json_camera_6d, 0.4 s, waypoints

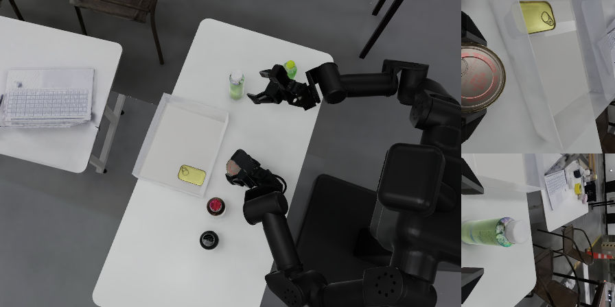R 84 -245 1474, -76 -28 58, 48 -85 22, 88. L 17 50 1493, -52 -21 83, 63 -75 20, 75. Camera 1540, 0 -24 -97
{"right": {"position": [0.084, -0.245, 1.474], "rotation": [-0.437, -0.446, -0.781, 0.476, -0.852, 0.220], "gripper": 0.088}, "left": {"position": [0.017, 0.050, 1.493], "rotation": [-0.584, -0.621, -0.522, 0.627, -0.754, 0.195], "gripper": 0.075}}

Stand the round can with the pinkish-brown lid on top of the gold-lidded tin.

{"right": {"position": [0.084, -0.245, 1.474], "rotation": [-0.437, -0.445, -0.781, 0.476, -0.852, 0.219], "gripper": 0.088}, "left": {"position": [-0.002, 0.045, 1.470], "rotation": [-0.614, -0.574, -0.541, 0.569, -0.798, 0.201], "gripper": 0.034}}
